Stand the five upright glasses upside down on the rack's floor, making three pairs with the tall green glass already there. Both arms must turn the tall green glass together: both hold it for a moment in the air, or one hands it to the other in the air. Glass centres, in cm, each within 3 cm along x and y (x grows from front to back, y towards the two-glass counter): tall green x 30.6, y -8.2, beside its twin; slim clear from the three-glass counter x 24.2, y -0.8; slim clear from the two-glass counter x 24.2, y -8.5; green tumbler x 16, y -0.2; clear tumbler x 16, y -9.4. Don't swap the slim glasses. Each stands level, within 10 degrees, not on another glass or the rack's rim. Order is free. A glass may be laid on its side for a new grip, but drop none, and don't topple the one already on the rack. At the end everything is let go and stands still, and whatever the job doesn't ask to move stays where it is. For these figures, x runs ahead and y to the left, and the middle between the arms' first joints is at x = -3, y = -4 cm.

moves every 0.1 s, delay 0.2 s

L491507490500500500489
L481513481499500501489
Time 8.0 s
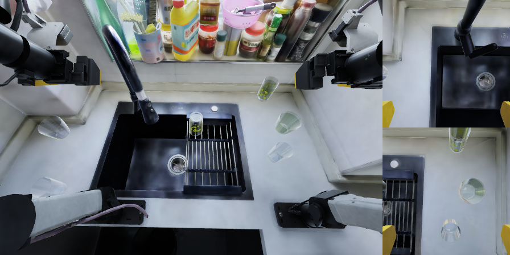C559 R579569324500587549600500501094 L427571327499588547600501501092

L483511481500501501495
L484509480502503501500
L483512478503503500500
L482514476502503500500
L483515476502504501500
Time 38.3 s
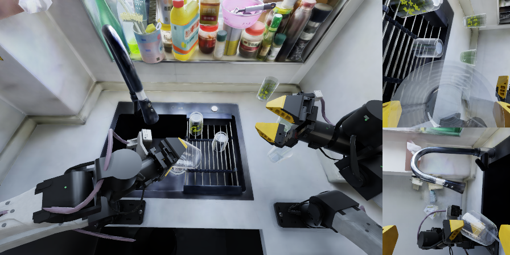C559 R545580306409502542505600505090 L496605294568542560540410518081

R500512488493493503500 L521471517507490487490
R500511491496495501500 L526466519508490486490
R501511493497497500500 L518472515507491490490
R501511494498497500500 L518469516507490489490
R501508495 L521467518508490488490
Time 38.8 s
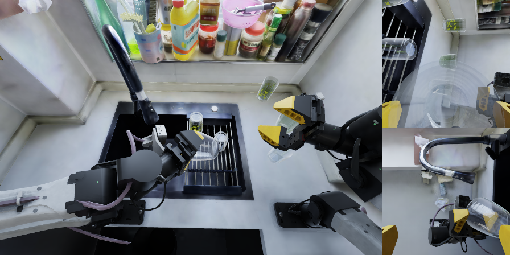C559 R545580304407501537500600499090 L507599299567531568529405515081

R500505497 L525460520509489485490
R500502498 L518467517508491488490
L514473515507491491490
L512475513507492492490
L513474512507493492490
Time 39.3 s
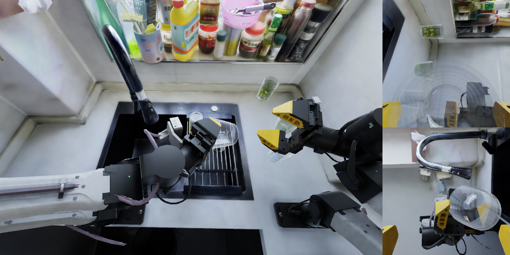C559 R545582303406501535500600498090 L517591304564516575514401509081

L510476510506494493490
L507478509505495494490
L505480507505496495490
L504480506505496495490
L504480506505496495490
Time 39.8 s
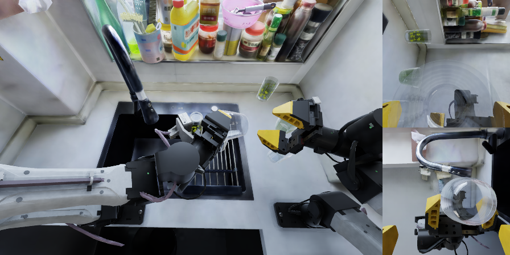C559 R545582303406501535500600498090 L522587307561510578508401506081

L504480506505496495490
L504480505504497495490
L502482504504497495490
L500484503503498496490
L499485502503498497490
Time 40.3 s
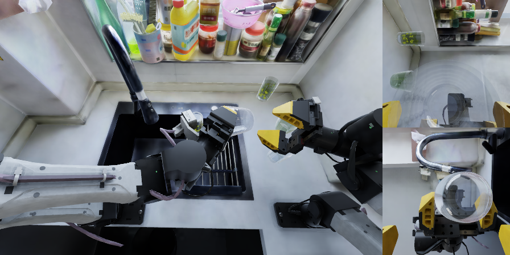C559 R545582303406501535500600498090 L524585309559506580505400504081

L498486502503498497490
L498486502503498497490
L498486502503498497490
L499488501502499497490
L499491500
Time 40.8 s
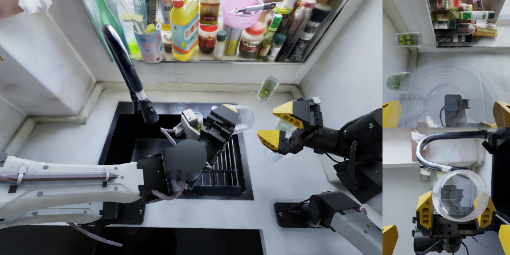C559 R545582303406501535500600498090 L524584309559504581504400502081

L499494500
L499495500
L499496500
L499496499
L499497499
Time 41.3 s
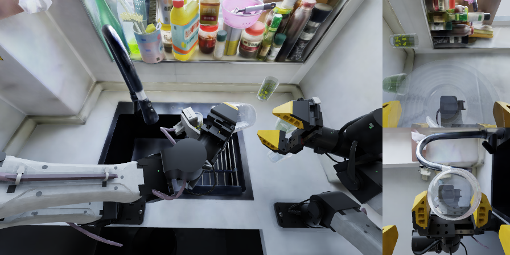C559 R545582303406501535500600498090 L524582309558503581503400501081

L499497500
hold
hold
hold
hold
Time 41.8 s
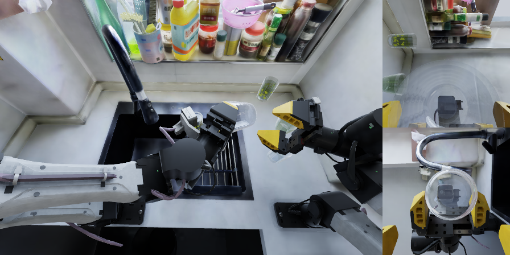C559 R545582303406501535500600498090 L524582309558502581502400501081

hold
R488501507
R476502513
R468505518
R468504522497503499500
R476497520499504500500
R482489517502505501500
R489485512503504501500
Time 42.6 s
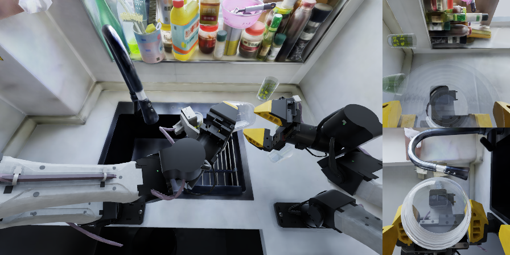C559 R535587307405503532502600495090 L524582309558502581502400501081

R493485508503503501500
R495485505503501501500
R495487503
R495486502
R495487502
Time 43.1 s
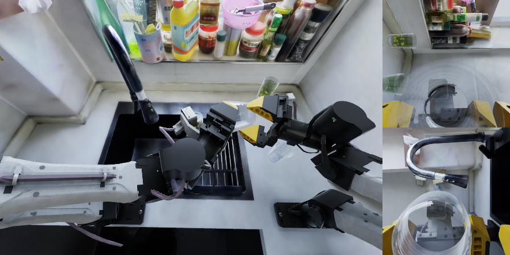C559 R533586310407503536502600496090 L524582309558502581502400501081

R496490501502500501460 L499500499
R498496501500500500460
R499499501500500500478 L499501498
R500499501500500500491 L499502498
R501500500499500500491 L497502495500500501514
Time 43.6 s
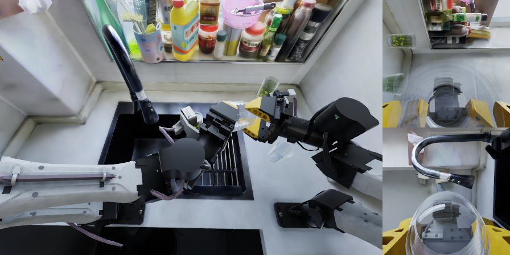C559 R532583310406501535501600499059 L524581309558502582502400501081

R502500500500500500491 L496502493500500501514
R506500498 L489503483500500501510
R510501498 L483507475
R509509499502504495490 L471506473499506503491
R509518503504507490490 L461507478499511504490
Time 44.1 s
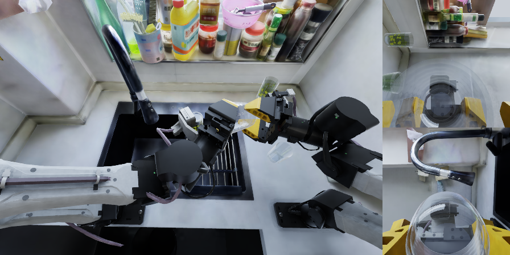C559 R532582308405501532501600499059 L522579305559500580500400500093

R508517506505507491490 L470505487500509502494
R504515505510507488490 L475511487500515503500
R501517501512506485490 L476525486500520509500
R500511501512505487490 L481530486499519509500
R498507499515504485490 L496519486500516505500
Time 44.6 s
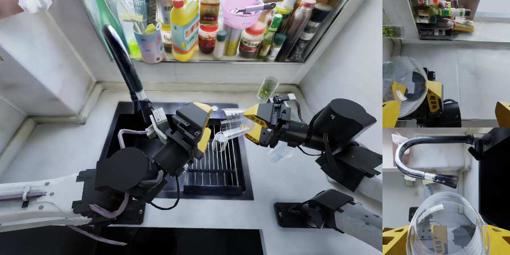C559 R534592308409517538517598496059 L506574300568499573498400500085

R497509498515504482490 L509526489499511508500
R496511497516504479490 L511535494498507511500
R497510498518505478490 L508533497498504510500
R498509499518506478490 L507533498498503510500
R500509500517507478490 L506532499498502510500
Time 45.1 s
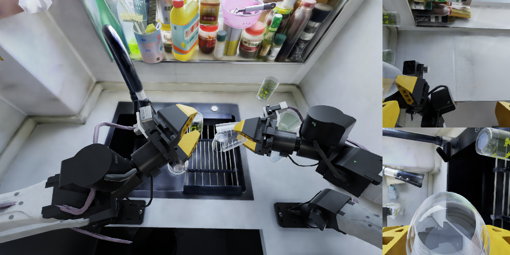C559 R532602304417538541544590505059 L503570296576493565492400499085

R502509502516507477490 L505526500498502509500
R503510503515508477490 L503516500499501506500
R504511504514508477490 L501507501
R505513504513508477490 L500503501
R506514505513508477490 L500502501
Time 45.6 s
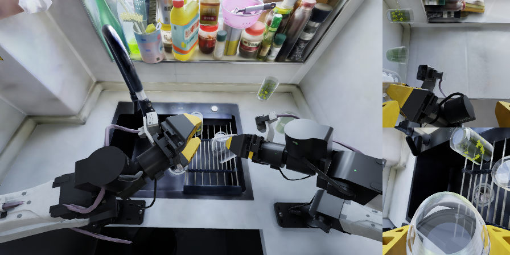C559 R531612299436559549574565516059 L505578296578501563500400500085

R506514506513507478490
R506511508511507480490
R506509509510506483490
R505505509508505486490
R504500507507504491490
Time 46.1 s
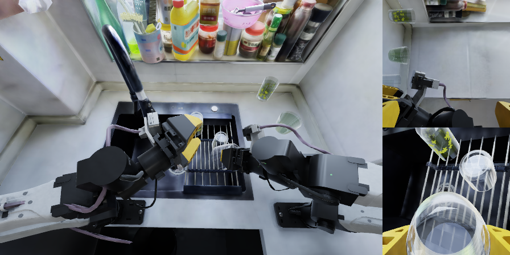C559 R532621298458572556590539518059 L505578296578501563501400500085

R502499507505503495490
R500499506503503497490
R499502506502502497490
R499502505501502498490
R499502504501501498490
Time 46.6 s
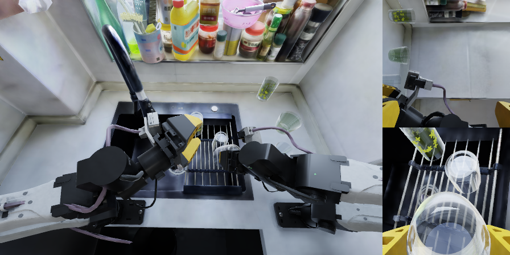C559 R533625299468574558595527518059 L505578296578501563501400500085

R498500504
R498498504
R498496504
R498494504
R498494504
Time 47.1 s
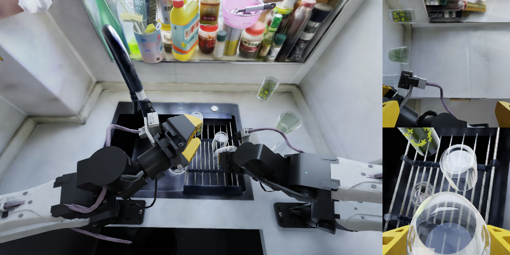C559 R534627299470576557595524518059 L505578296578501563501400500085

R498494504502502501490
R498494504
R498496503
R500498502
hold
hold
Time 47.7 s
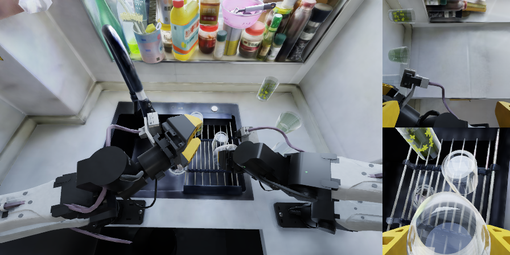C559 R533626300471575559596524517059 L505578296578501563501400500085

hold
R497515501497500494490
R494530503494500488490
R495528502494500489490
R497530501494500488490
R495532502494500487490
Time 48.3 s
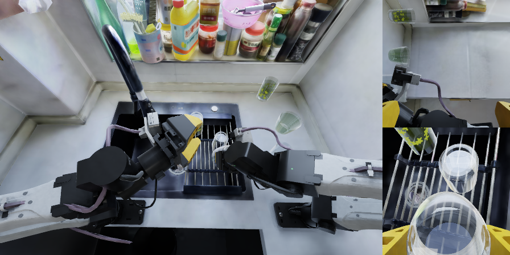C559 R532633301479580556598514516059 L505578296578501563501400500085

R497534502493500486490
R501530500494500487490
R503517500496500492490
R504511499497500495490
R505507499497500496490
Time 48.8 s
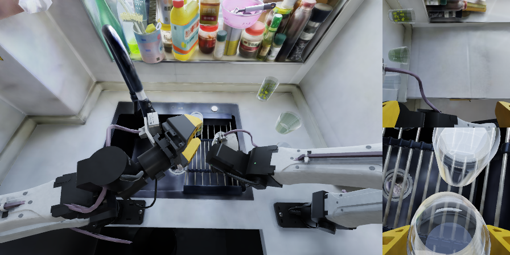C559 R529643302491586551599501516059 L505578296578501563501400500085

R506506498498500497490
R506505498498500497490
R507505497498500497490
R507505498498500497490
R507505498498500497490
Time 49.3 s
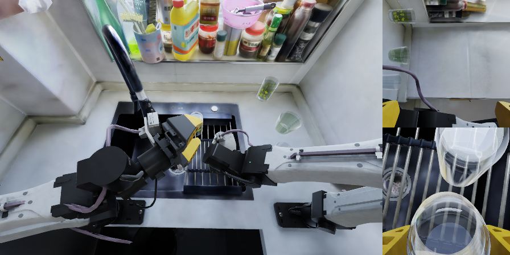C559 R529644302492586550599500516059 L505578296578501563501400500085

R506504498498500498519
R504502498498500499519
R503497498499500501513
R502492498500500503500
R501477498503500509500
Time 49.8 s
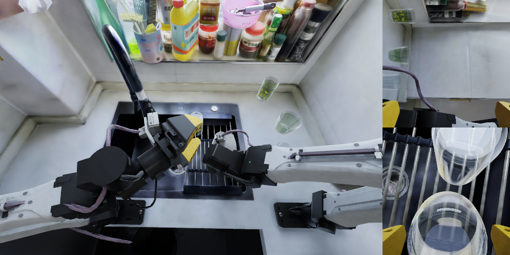C559 R530644302493586550599499516076 L505578296578501563501400500085

R502465498505500514500
R505456497506500517500
R507456496506500517500
R514463506506501514511
R522470516505502510511
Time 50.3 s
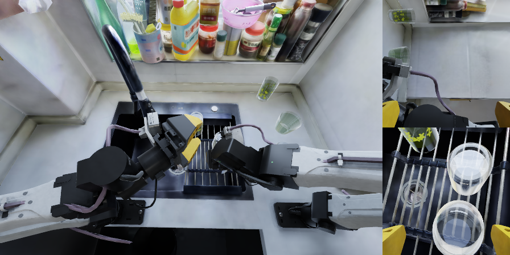C559 R527627303475578557597518516076 L505578296578501563501400500085

R529483525504503504505
R528491528503502500500
R525497525502501498500
R525500526501500497500
R525498527502500497500
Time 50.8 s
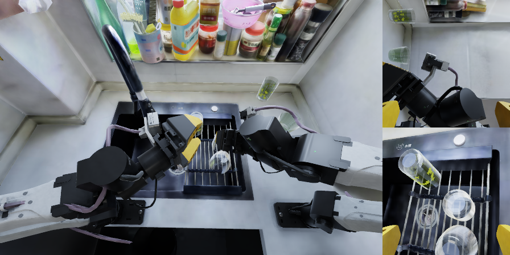C559 R537615314474570566596527510086 L505578296578501563501400500085

R525497529502500497500
R516497520
R515497522501498498500
R516496527502498498500
R520495533502499497500
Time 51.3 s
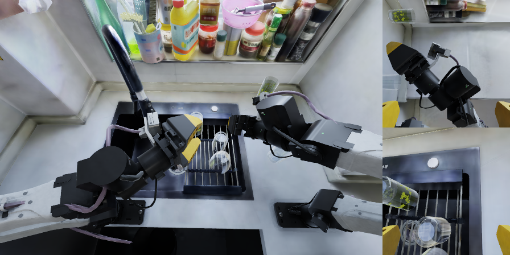C559 R547614325480570569597523505086 L505578296578501563501400500085

R514496524502498498500
R514496525502497497500
R516497528502498497500
R521497534502499496500
R515498525501498497500
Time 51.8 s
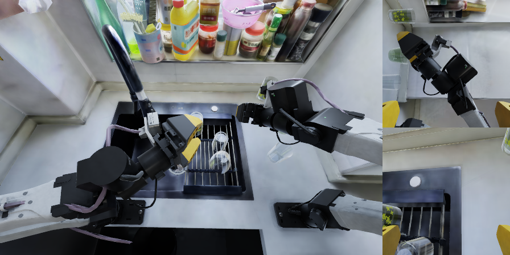C559 R558613339488569571599517500086 L505578296578501563501400500085

R516498525501497497500
R517498528502497497500
R522498534502498496500
R516499525501497497500
R516500526501496496500
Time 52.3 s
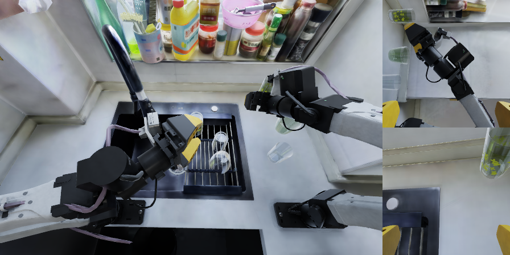C559 R567613349494569572599512497086 L505578296578501563501400500085

R518499529502496496500
R522500533502497496500
R518501525502497497500
R515500522502497498500
R512500519502497498500
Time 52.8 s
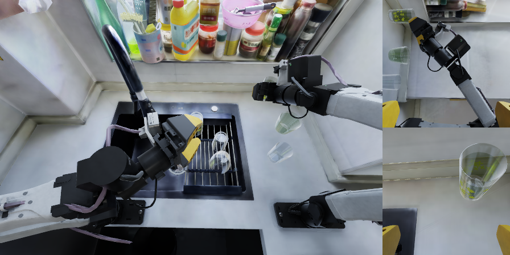C559 R577614361500568573600505496086 L505578296578501563501400500085

R511499519502497498500
R509500516501497499500
R508500514501497499500
R506499512501497500500
R505499510501497500500
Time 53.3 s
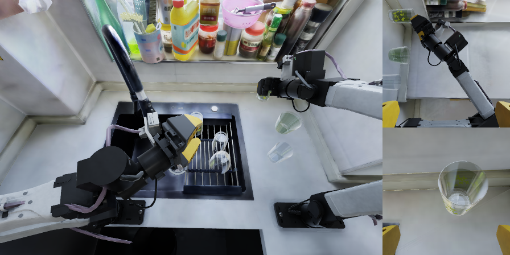C559 R583615367503568574600501496086 L505578296578501563501400500085

R504499510502497501500
R504500509502498501500
R504501509
R502500508
R501499506
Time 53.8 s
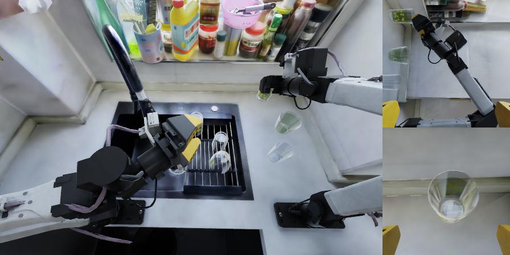C559 R586615369503567574600499496086 L505578296578501563501400500085

R499498505501497501500
R499499504
R499499504
R499500503
R499500502
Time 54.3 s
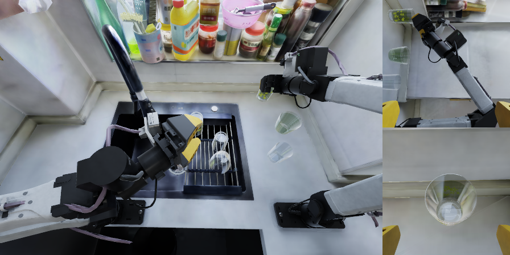C559 R586615370503567574600499497086 L505578296578501563501400500085

R498499502
hold
hold
hold
hold
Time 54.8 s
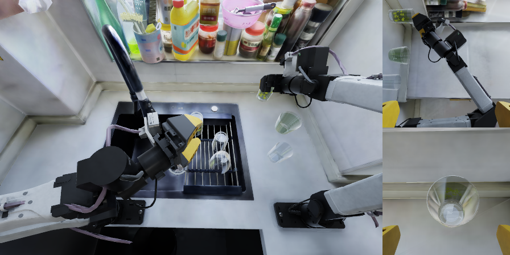C559 R586615371501567575600500499086 L505578296578501563501400500085

hold
R503508508499501500500 L514504504
R505517516497501500500 L527508508
R505518514496501500500 L526512508
R503521515495500500500 L514507504
R500520519496499500500 L504495500
R499519518496499499500 L501487499501500496500
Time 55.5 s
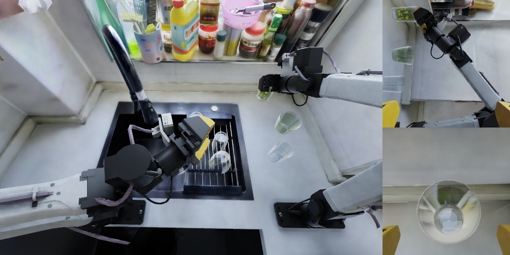C559 R587620376502569572600500497086 L512585299577506563506400502085

R499518512496500499500 L500488499501500496500
R500509505 L500488499501500496500
R500503502 L500489499501500497500
L500490500
R500502499 L500490500
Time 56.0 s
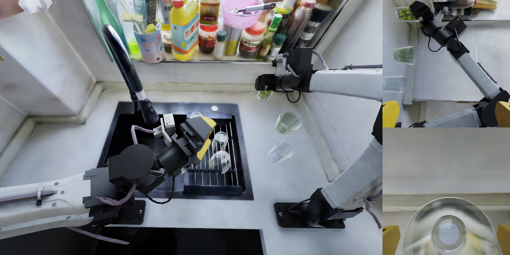C559 R587625382501571570600500498086 L512584299577505563504400502085

R500503498 L501491500
R500503497 L501493500
R500502498498500500462 L501496499
R500502498499500500462 L500498499
R499495499501500500481
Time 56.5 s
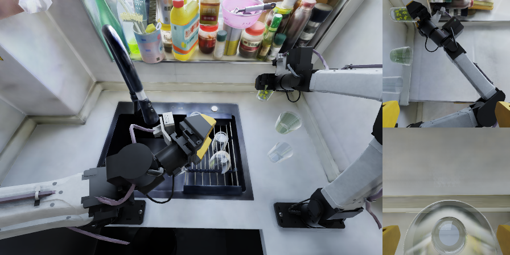C559 R587625382502572570600500498068 L512582299577503564503400501085

R500491499502500500487
R494486494502499507487
R488481488502499515487
R480475480502499522490
R474470472502499527490
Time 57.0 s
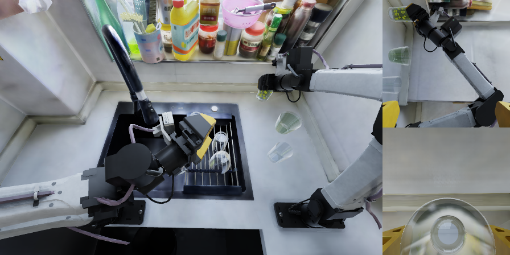C559 R586625382499572569600503498062 L512581299577502563502400501085

R469467467502499529490
R467468464501499529490
R473475470501499523490
R472477469500499522490
R470477467500498523490
